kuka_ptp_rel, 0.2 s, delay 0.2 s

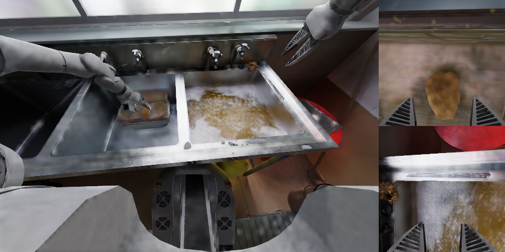R joints 103 -1 147 -92 -96 -38 -39, 565 -402 193, 32 3 -95, -94 -9 -32, 49. L joints -51 54 138 -80 46 -32 -16, 585 345 -163, 30 -9 -95, -9 99 -12, 79. Base. Head 0 57. Camera 44 25 449, 55 0 -84, 0 -100 0

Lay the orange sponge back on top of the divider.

R: GRIP(49.7)
L: PTP_REL {A1 0.87, A2 -0.74, A3 -0.15, A4 1.06, A5 0.00, A6 0.24, A7 0.54}
L: GRIP(80.0)
